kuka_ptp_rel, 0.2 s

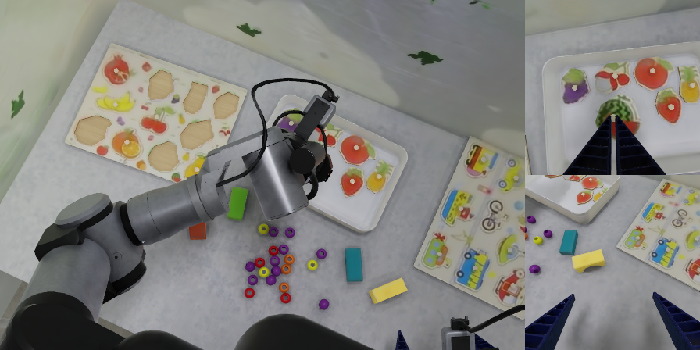R joints 18 -73 31 -137 -2 30 -45, 255 -217 82, 61 36 -71, 51 -86 0, 103. L joints -37 24 -34 -95 18 80 52, 466 96 63, 50 -8 -86, -15 -99 1, 7. Camera 124 33 1119, 24 11 -96, 41 -91 0

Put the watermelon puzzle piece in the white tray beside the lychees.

R: GRIP(103.4)
L: PTP_REL {A1 -2.19, A2 -3.04, A3 -1.78, A4 6.63, A5 -0.98, A6 -3.93, A7 0.99}
L: GRIP(0.0)
